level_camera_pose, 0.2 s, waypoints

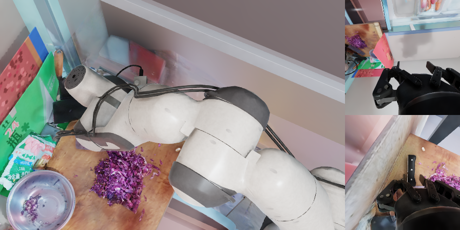R -95 1223 497, 42 91 -5, -2 -4 -100, 51. L -255 851 -179, -45 87 21, -47 -3 -88, 88. Camera 1250, 0 91 41, 100 0 0
R476806374542591495498496400051 L436713205455587521453497412088

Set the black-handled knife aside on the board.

R476807375543590499496500400050
